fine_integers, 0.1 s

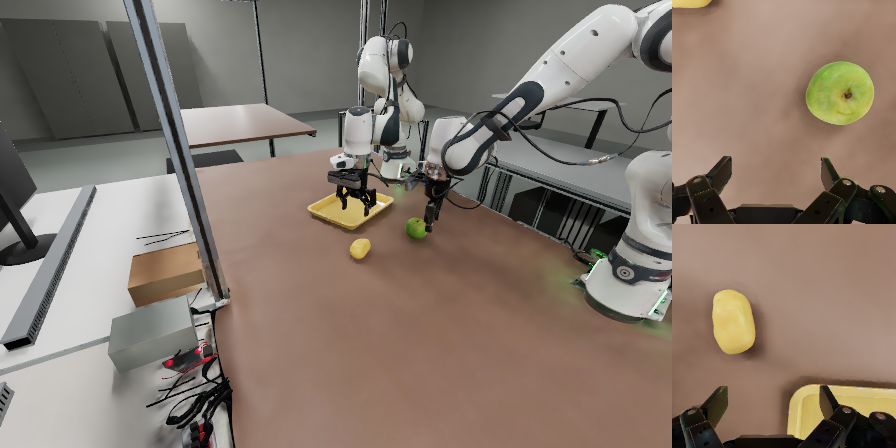R 484 -93 117, 1 0 -100, 49 -87 0, 84. L 286 90 105, -1 3 -100, -81 -59 -1, 84. Camera 964 732 624, -38 -78 -50, -90 44 -1
48361,-9332,11662,-30397,-7918,-216,8420,28612,8973,10532,-27808,14222,354,8420

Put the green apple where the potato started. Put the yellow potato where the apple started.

51070,-2076,9239,-30016,-9232,1,8419,27408,1713,9961,-25318,18495,-122,8420
